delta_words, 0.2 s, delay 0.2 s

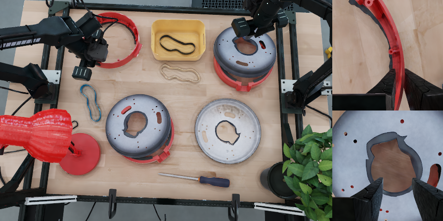R 317 894 473, -7 99 -14, 95 11 29, 32. L -240 943 389, 28 96 -5, -23 2 -97, 8. Camera 1012, 1 98 22, 100 -1 0

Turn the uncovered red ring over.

R right 42 down 29 away 8 tipnear 5 cw 7 tipright 1 close 1 L right 3 down 34 away 2 tipnear 1 ccw 1 tipleft 1 close 8
